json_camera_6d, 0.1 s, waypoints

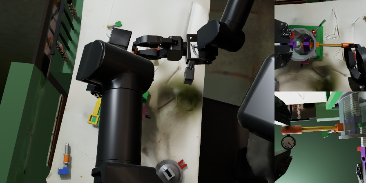R -7 -150 1007, -100 -1 3, -2 -35 -93, 52. L -61 -2 868, 4 15 99, 97 24 -8, 5. Camera 1105, 0 -30 -96
{"right": {"position": [-0.007, -0.150, 1.007], "rotation": [-0.020, 0.935, -0.354, -0.022, -0.354, -0.935], "gripper": 0.052}, "left": {"position": [-0.061, -0.002, 0.868], "rotation": [0.245, -0.960, 0.138, 0.968, 0.236, -0.080], "gripper": 0.005}}

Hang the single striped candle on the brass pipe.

{"right": {"position": [-0.007, -0.150, 1.006], "rotation": [-0.020, 0.935, -0.355, -0.022, -0.355, -0.934], "gripper": 0.038}, "left": {"position": [-0.061, 0.000, 0.875], "rotation": [0.247, -0.959, 0.138, 0.968, 0.238, -0.082], "gripper": 0.000}}
